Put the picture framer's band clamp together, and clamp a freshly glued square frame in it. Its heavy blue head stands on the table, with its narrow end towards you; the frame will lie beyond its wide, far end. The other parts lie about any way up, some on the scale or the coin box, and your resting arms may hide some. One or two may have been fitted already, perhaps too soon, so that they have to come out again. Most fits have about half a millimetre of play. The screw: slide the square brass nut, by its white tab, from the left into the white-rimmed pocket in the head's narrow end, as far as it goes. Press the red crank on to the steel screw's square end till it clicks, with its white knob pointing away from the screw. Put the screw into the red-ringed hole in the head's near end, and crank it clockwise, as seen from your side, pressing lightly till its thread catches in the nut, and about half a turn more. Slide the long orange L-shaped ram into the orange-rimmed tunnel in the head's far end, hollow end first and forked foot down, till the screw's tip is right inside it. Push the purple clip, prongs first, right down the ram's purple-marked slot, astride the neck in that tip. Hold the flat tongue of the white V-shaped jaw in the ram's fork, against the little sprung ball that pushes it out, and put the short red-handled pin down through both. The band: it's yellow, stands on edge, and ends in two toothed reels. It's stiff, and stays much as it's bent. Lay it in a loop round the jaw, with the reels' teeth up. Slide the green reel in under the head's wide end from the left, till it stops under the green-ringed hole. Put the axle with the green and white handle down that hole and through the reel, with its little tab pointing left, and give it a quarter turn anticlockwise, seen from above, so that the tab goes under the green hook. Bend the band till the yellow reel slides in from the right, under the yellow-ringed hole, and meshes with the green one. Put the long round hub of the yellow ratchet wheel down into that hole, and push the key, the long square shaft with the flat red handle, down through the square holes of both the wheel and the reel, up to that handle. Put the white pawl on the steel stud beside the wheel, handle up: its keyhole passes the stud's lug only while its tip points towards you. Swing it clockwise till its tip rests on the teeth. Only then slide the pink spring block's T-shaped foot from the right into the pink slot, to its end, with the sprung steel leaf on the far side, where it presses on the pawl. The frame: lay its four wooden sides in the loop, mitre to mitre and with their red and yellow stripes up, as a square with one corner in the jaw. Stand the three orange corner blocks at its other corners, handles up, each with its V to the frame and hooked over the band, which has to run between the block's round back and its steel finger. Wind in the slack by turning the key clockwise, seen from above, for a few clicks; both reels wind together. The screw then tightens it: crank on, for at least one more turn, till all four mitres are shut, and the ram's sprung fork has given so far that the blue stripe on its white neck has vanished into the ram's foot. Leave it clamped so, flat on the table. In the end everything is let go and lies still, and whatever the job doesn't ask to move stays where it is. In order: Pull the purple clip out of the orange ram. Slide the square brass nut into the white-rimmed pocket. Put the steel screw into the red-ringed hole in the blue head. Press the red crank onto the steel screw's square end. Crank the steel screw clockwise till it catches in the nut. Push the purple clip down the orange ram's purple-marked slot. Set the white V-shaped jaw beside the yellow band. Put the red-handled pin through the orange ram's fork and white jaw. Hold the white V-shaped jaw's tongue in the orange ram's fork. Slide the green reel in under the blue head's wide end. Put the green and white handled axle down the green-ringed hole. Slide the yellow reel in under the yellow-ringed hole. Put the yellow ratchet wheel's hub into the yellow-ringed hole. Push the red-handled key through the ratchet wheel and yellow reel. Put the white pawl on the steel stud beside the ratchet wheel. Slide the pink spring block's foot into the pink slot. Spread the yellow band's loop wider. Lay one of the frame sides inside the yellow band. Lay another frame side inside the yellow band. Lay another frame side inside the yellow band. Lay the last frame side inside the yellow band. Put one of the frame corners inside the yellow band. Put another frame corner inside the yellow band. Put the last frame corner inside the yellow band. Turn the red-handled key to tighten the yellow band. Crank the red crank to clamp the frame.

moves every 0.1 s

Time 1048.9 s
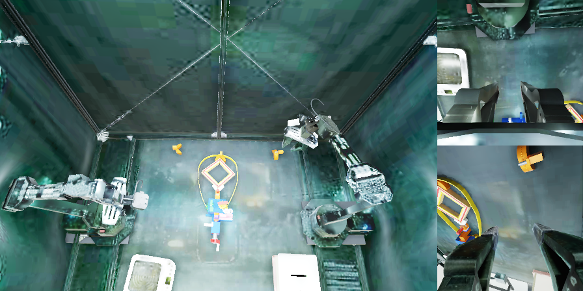C564 R583768379460591490589536473037 L423742308508600501509498600026

R519512501487521501500
R519513501487521501500
R517515502487520501500
R516515503486520502500
